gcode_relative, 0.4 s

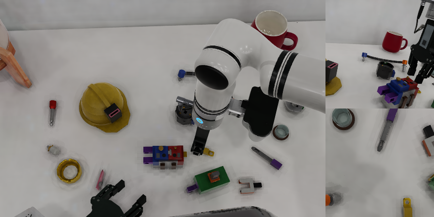R 350 -90 53, 1 1 -100, -90 44 0, 30. L 256 69 58, 62 -71 -34, -66 -70 26, 52. Camera 98 21 775, 43 -5 -90, -12 -99 0

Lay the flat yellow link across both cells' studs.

T1 G91 G1 X-2.6 Y-5.9 Z-7.9 A0.0 B0.0 C0.0 S29.0
T2 G91 G1 X0.0 Y0.0 Z0.0 A0.0 B0.0 C0.0 S52.1
